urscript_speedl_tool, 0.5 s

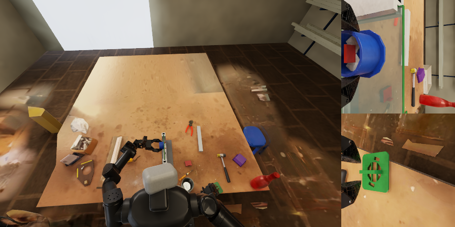R 365 1239 197, 46 86 20, -41 0 91, 30. L -91 1201 562, 94 34 9, 8 2 -100, 70. Camera 1307, 0 78 63, 100 1 0

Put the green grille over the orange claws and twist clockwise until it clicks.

speedl(in_tool([0.010, -0.001, 0.067, 0.01, 0.02, 0.01]), a=5) # right
rq_move(170) # right
speedl(in_tool([0.000, 0.000, 0.000, 0.00, 0.00, 0.00]), a=5) # left
rq_move(96) # left
